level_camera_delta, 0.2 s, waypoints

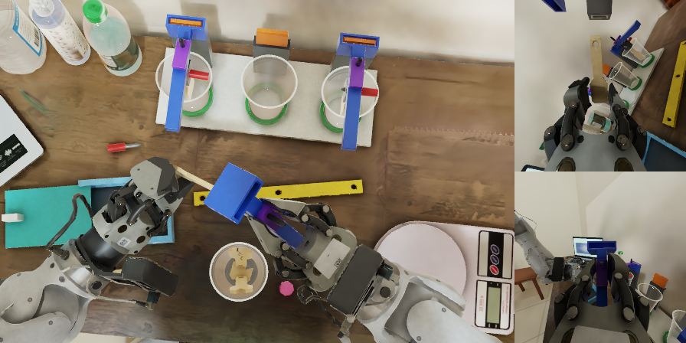R 4 717 74, -79 -35 51, 54 0 84, 19. L -104 822 127, 72 -15 68, 46 84 -30, 30. Camera 1007, 0 99 16, 100 0 0

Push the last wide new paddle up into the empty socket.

R500500500500500500481 L505497496501500499490
